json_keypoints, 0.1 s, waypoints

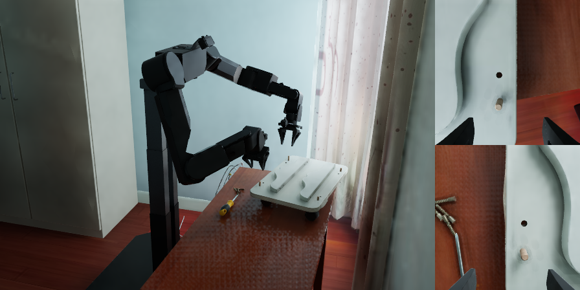R 423 27 160, 7 33 -94, 98 -21 0, 49. L 494 341 164, -6 -34 -94, -98 21 -1, 49. Base. Camera 787 -1609 863, -29 89 -34, 95 31 0
{"right": {"points": [413.6, -13.1, 272.9, 388.7, 34.3, 160.0, 456.4, 20.0, 160.3]}, "left": {"points": [501.1, 382.5, 276.8, 460.0, 348.7, 163.9, 527.4, 334.3, 164.7]}, "base": [0.0, 0.0, 0.000]}

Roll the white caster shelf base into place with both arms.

{"right": {"points": [413.7, -13.8, 272.2, 388.0, 34.5, 159.9, 455.8, 20.7, 159.8]}, "left": {"points": [500.4, 382.2, 276.4, 460.2, 347.5, 163.4, 527.7, 333.3, 164.7]}, "base": [5.3, -0.9, 0.000]}
